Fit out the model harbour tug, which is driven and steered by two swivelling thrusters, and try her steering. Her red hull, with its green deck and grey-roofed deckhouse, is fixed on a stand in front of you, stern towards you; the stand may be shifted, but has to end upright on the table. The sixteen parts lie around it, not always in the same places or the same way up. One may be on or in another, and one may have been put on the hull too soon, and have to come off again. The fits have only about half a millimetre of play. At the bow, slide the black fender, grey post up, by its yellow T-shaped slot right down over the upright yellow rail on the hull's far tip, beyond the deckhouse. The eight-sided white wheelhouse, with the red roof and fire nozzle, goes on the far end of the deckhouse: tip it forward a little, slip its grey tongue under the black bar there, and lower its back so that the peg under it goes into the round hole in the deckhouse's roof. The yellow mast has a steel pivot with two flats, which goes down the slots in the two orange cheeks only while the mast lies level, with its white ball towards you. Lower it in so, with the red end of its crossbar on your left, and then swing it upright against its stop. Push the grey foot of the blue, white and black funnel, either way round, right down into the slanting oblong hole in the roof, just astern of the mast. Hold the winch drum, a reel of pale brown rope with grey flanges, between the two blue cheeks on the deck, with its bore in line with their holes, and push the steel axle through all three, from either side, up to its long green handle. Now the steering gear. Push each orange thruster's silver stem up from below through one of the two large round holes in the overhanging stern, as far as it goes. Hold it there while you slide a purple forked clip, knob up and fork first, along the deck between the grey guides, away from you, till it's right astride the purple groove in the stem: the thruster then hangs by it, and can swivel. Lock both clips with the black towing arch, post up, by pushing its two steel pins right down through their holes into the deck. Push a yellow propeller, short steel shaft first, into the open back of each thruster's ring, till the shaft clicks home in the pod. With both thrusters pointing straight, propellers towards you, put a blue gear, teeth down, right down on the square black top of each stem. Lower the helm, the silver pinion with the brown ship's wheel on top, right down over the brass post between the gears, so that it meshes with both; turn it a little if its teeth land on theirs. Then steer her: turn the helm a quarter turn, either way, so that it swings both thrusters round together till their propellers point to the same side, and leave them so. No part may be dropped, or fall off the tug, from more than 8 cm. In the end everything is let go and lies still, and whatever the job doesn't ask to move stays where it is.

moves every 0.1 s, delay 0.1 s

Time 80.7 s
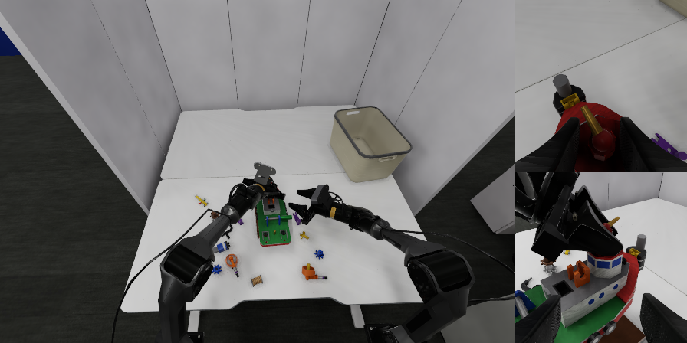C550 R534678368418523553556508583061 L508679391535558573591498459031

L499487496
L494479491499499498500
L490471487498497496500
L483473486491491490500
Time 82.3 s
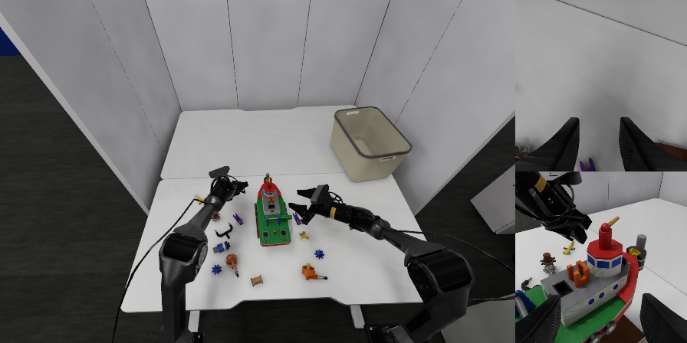C550 R534678368418523553556508583061 L459703396485580559591487540031

L426530520505470511500
L426527518507471511500
L427523517509472512500
L442515513509477510500
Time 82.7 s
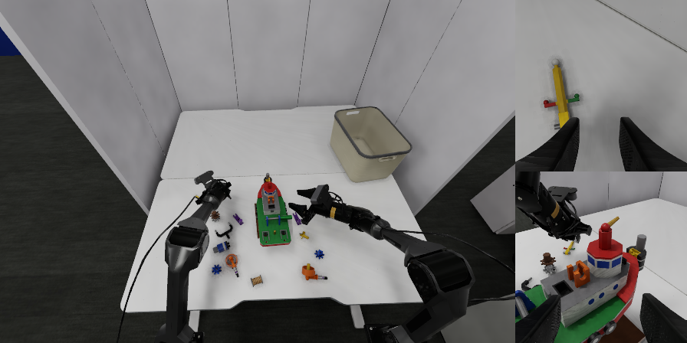C550 R534678368418523553556508583061 L435715400458574553575496566031

L456508510509483507500
L475500506506489504500
L488494505504494502500
L496492504503497501500
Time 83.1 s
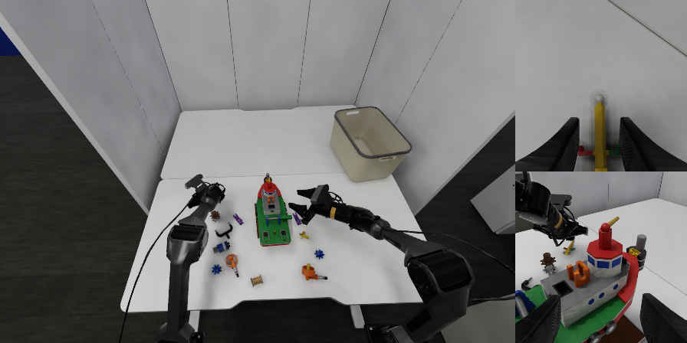C550 R534678368418523553556508583061 L422720401444567549564497577031

L498492503502498500500
L498492503
L499493502
L499494501
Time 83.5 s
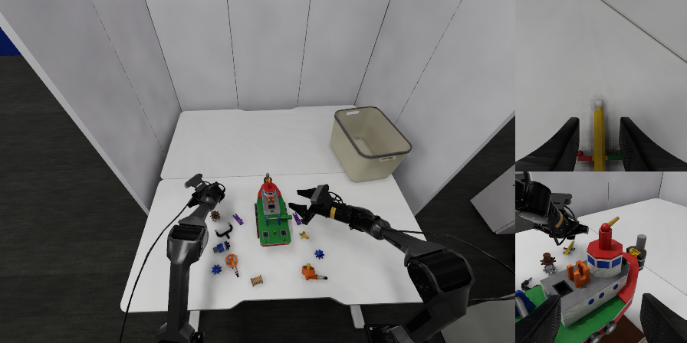C550 R534678368418523553556508583061 L422719402443566549563496577031

L500497500
L500498500
hold
hold
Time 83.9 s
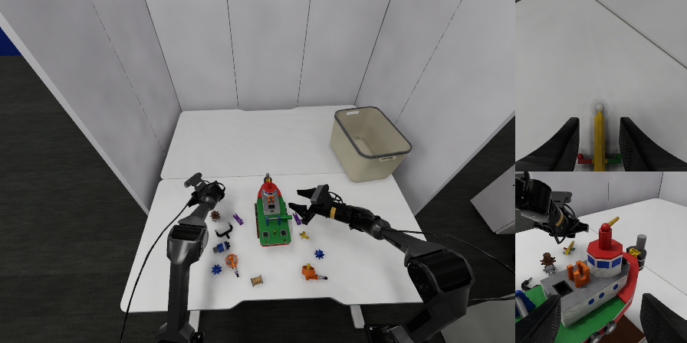C550 R534678368418523553556508583061 L421718402442565549563496578031

hold
L499504502501500500505
L498509503501499500505
L496516505
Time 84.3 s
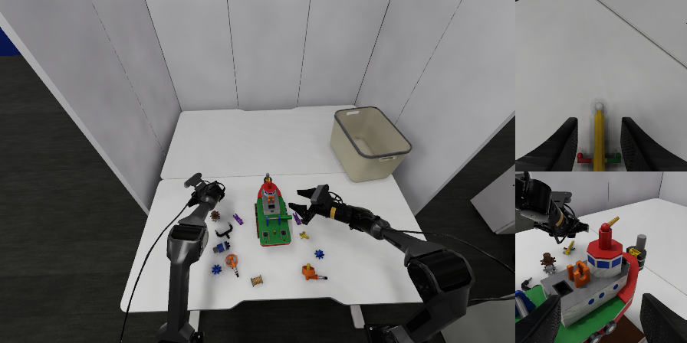C550 R534678368418523553556508583061 L421719402443566549562496578033

L496520506
L496520506
L496514505
L496510506
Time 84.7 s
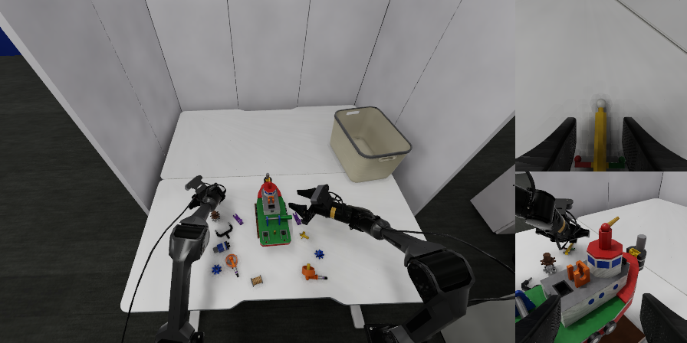C550 R534678368418523553556508583061 L420724403442566548560496580036

L497508506
L497509507
L497510506
L498508505
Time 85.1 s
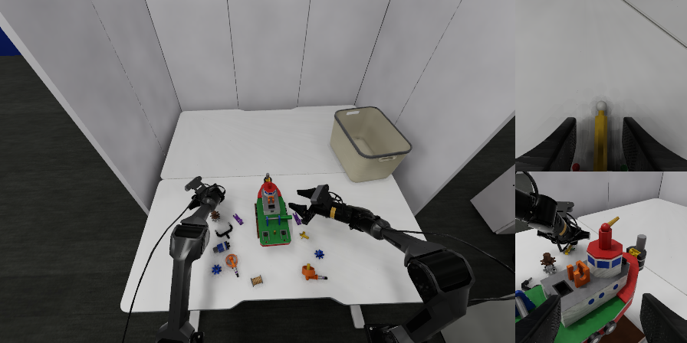C550 R534678368418523553556508583061 L419727404441566548560496580036

L498508505
L498507505
L498506505
L498504504
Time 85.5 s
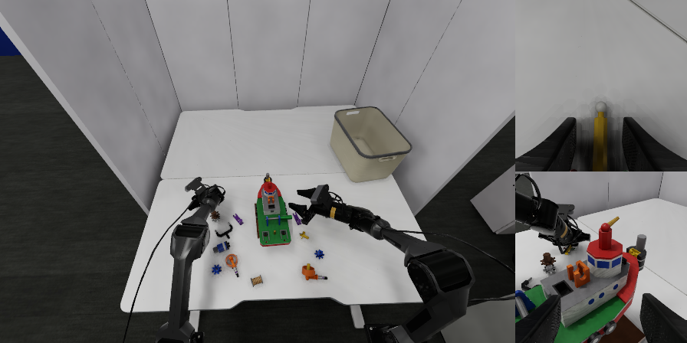C550 R534678368418523553556508583061 L419729404442566548560496580036

L499503503
L500502503
L500502503
L500502503
L500502502
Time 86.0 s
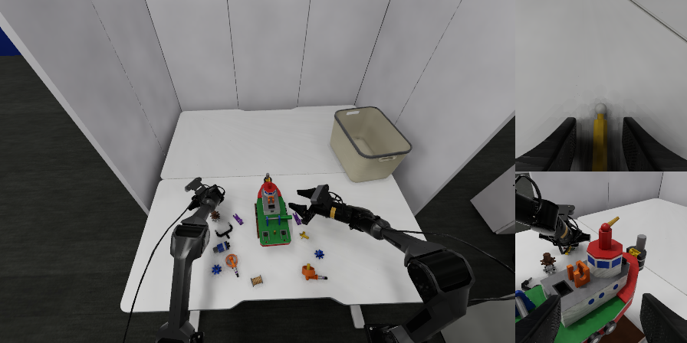C550 R534678368418523553556508583061 L418729405442565548561496579036

hold
hold
hold
L500501499499500499464
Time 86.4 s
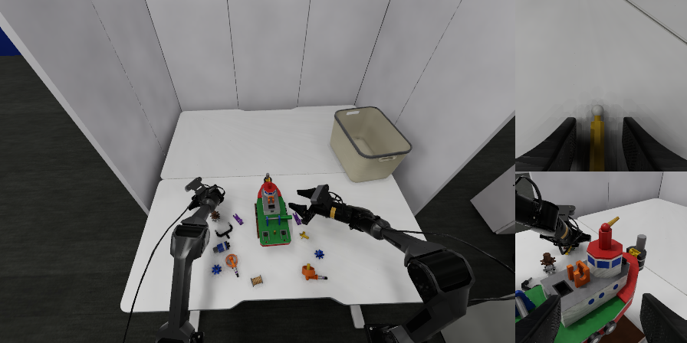C550 R534678368418523553556508583061 L418729405442565549562496579036

L500501499499500499464
L500501499500500499479
L500501500500500499491
L500501499500500499491
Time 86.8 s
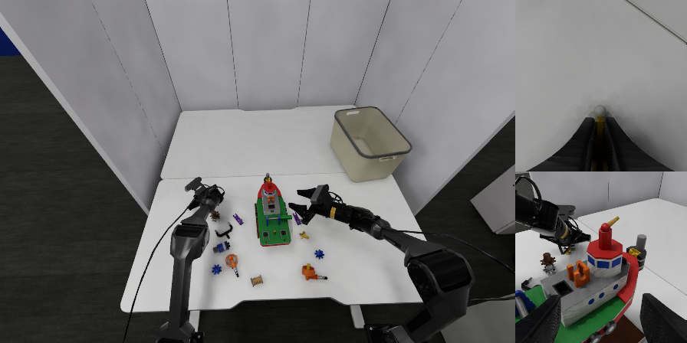C550 R534678368418523553556508583061 L418729405442565549562496579010

L501500499500500500491
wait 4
L500494499
L499488499
L504476497499502500491
L509464496498505500491
L522456486496513502491
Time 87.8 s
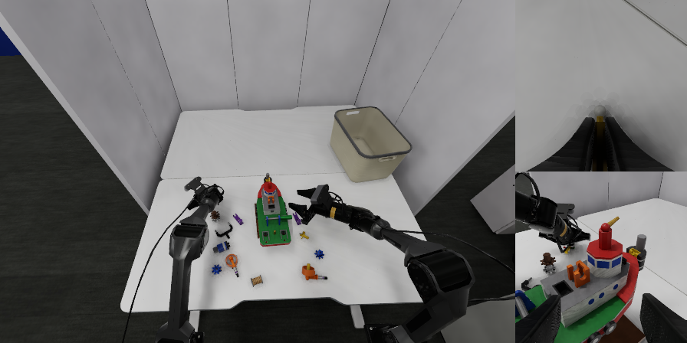C550 R534678368418523553556508583061 L419727405444566549562495578010

L532455476495520503491
L546461464493528504491
L554466457493533503491
L557467457496537505491
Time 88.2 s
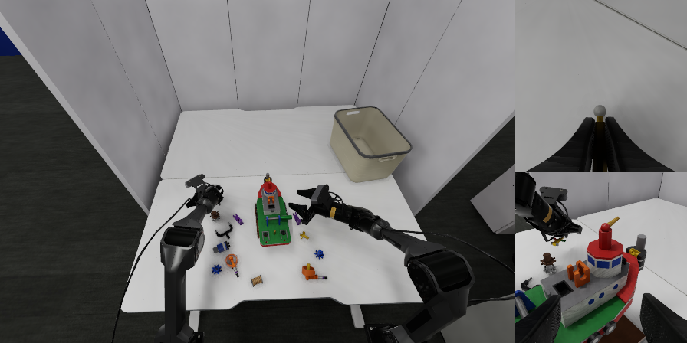C550 R534678368418523553556508583061 L428714396453569555577502564010

L557466460499539507491
L559463468503542510491
L562460473506545512491
L564461472508547513491
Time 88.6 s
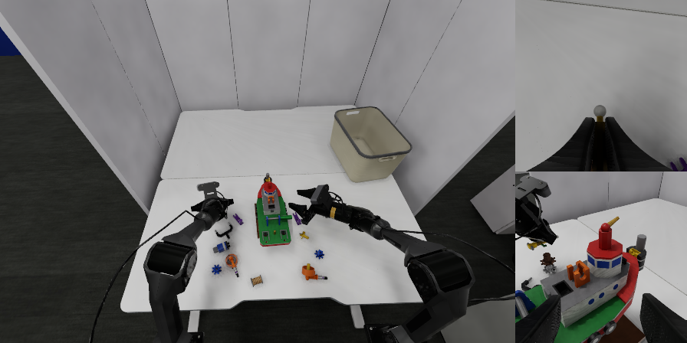C550 R534678368418523553556508583061 L446704384475569568596509526010

L565464468509548514491
L564469459509548514491
L563473453509548514491
L559478446510547513491
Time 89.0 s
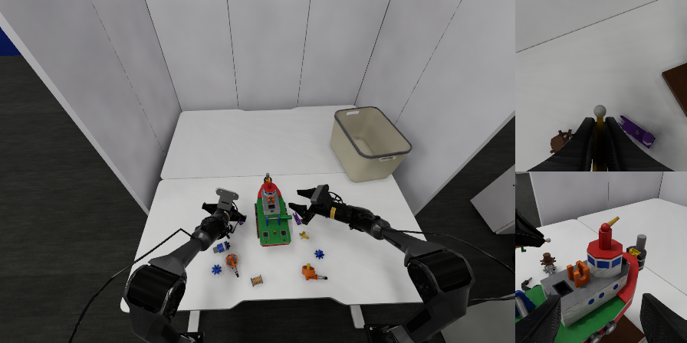C550 R534678368418523553556508583061 L468693374505562579595522477010

L555482441510546513491
L550488435510545512491
L546492431509545512491
L539497427509544512491
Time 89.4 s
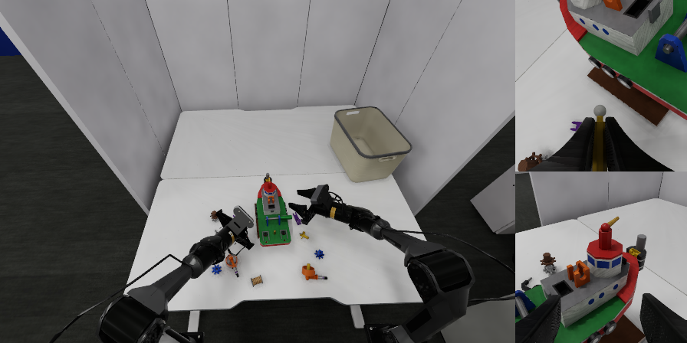C550 R534678368418523553556508583061 L487688354536557574569537438010

L535500424508543511491
L530507425506540509491
L527513427503538507491
L534523441494530502491
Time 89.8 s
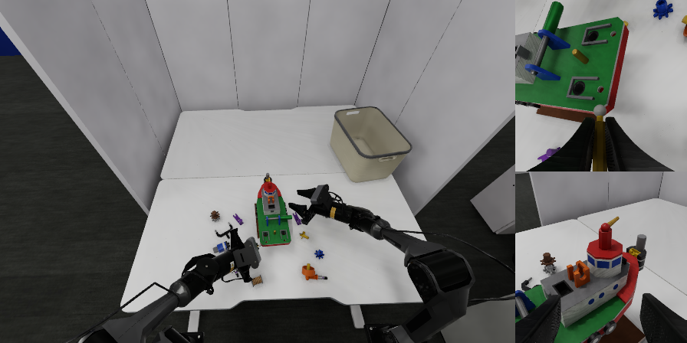C550 R534678368418523553556508583061 L498688332558557557534547419010

L543530453486524499491
L552539467476515496491
L557546476471508494491
L558548482471503494491
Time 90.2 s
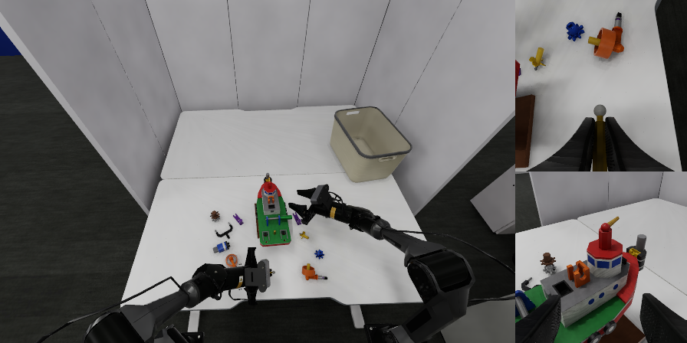C550 R534678368418523553556508583061 L513702313571565526507531405010

L556550484472500494491
L544548488479499495491
L534545491485499496491
L520534496493499497491
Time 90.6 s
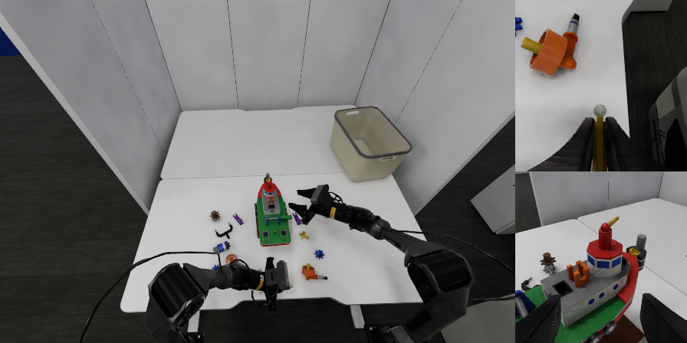C550 R534678368418523553556508583061 L527719308574567507508502400010

L513526500498500497491
L508515502
L507508502
L506504502
